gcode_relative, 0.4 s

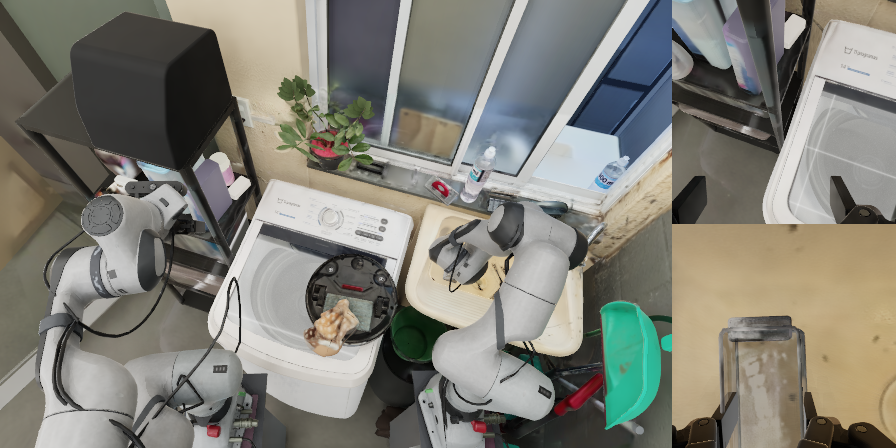R 508 -477 31, 24 2 -97, -32 -94 -10, 49. L 350 389 593, 47 1 -88, 0 -100 -1, 88. Camera -171 9 1438, 53 -1 -85, -1 -100 1

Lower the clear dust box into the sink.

T1 G91 G1 X-0.2 Y0.2 Z0.5 A0.0 B0.0 C0.0 S8.7
T2 G91 G1 X0.0 Y0.0 Z0.0 A0.0 B0.0 C0.0 S88.1
